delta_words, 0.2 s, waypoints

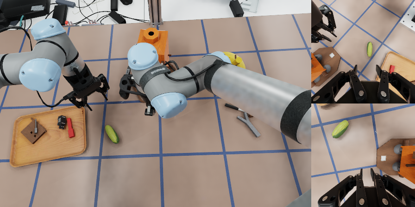R -47 708 313, 1 100 -1, 15 1 99, 30. L -251 665 316, 16 96 -23, -79 -2 -61, 65. Camera 798, -5 91 42, 100 5 0

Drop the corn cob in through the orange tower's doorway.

R right 0 close 1 L left 2 down 20 near 15 tipnear 1 tipright 1
